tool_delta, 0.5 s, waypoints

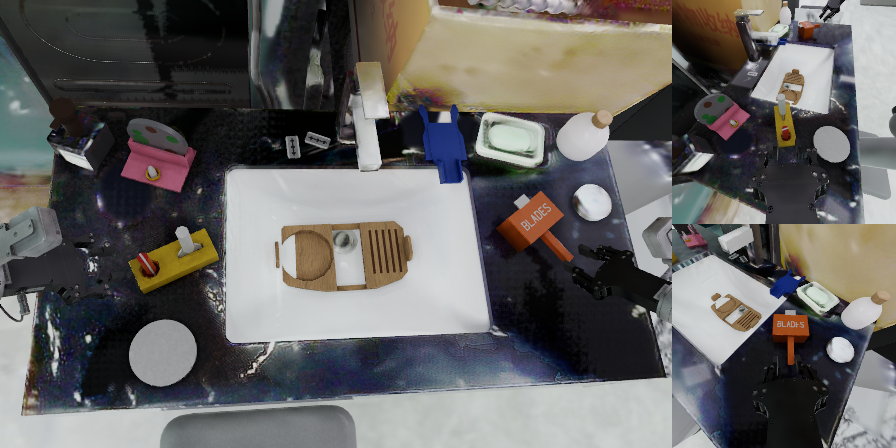R 492 781 248, -49 64 59, 73 -7 68, 33. L -219 750 207, 72 62 32, 40 1 -92, 31. Camera 1012, 12 93 35, 99 -13 0

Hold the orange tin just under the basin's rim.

R483511495500500509501 L500500500500500500501
